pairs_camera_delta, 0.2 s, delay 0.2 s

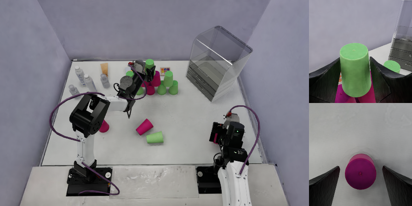R 335 159 940, 12 -31 94, 99 14 -8, 74. L -25 -197 955, 47 -86 22, 87 41 -25, 49. Camera 946, 0 -53 -85

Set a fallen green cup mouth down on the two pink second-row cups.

R: position x=+0 y=+0 z=+0 rotation rx=+0.0 ry=-0.1 rz=+0.3 grip=+1 | L: position x=+0 y=+2 z=+1 rotation rx=-0.2 ry=-0.1 rz=+0.1 grip=-44
